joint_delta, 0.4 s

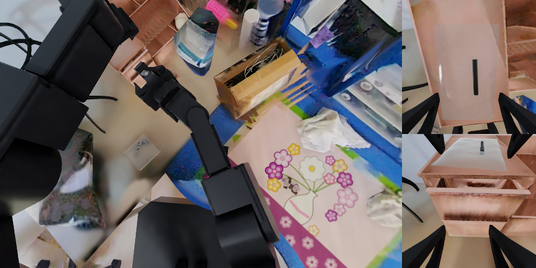R joints -46 -7 31 -44 -15 26 19, 622 134 74, 57 74 -37, 79 -61 1, 57. L joints 82 -1 -85 20 93 61 -66, 673 186 151, 16 15 -98, 68 -73 0, 78. Camera 380 -85 630, 16 8 -98, 7 -100 -7

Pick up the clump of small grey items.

R602575482292451496604503 L529454494614497550478501
